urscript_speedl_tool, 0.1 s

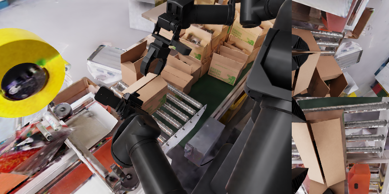R 15 627 688, -33 88 -34, -62 -48 -62, 85. L -78 625 554, -20 56 80, 55 -62 57, 3. Camera 779, 0 74 67, 100 0 0

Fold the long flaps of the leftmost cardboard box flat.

speedl(in_tool([0.007, -0.023, -0.012, -0.02, -0.01, -0.01]), a=5) # right
rq_move(32) # right
speedl(in_tool([0.000, 0.000, 0.000, 0.00, 0.00, 0.00]), a=5) # left
rq_move(255) # left
